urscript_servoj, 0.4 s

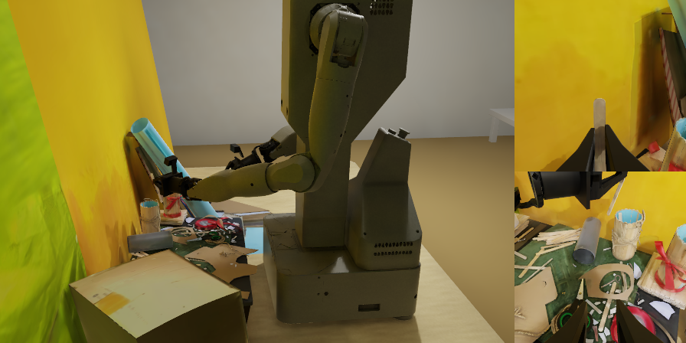R joints 39 -20 10 110 -8 0 2, 342 -171 214, 87 31 -38, 34 -94 0, 23. L joints 12 12 -44 -70 16 -14 5, 594 -117 235, 73 -68 -7, -68 -73 -1, 8. Torso joints -573. Base. Camera 419 1847 979, -10 -93 -34, -99 10 0
servoj([0.6891, -0.3530, 0.1787, 1.9259, -0.1476, 0.0035, 0.0369]) # right
rq_move(190) # right
servoj([0.2011, 0.2039, -0.7646, -1.2282, 0.2791, -0.2496, 0.0935]) # left
rq_move(232) # left
set_torso([-0.573])
set_base([0.000, 0.000, 0.0000])

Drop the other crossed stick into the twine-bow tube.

rq_move(188) # right
servoj([0.2693, 0.1185, -0.7646, -1.0591, 0.2817, -0.3947, 0.1188]) # left
rq_move(248) # left
set_base([0.000, 0.000, -0.0005])
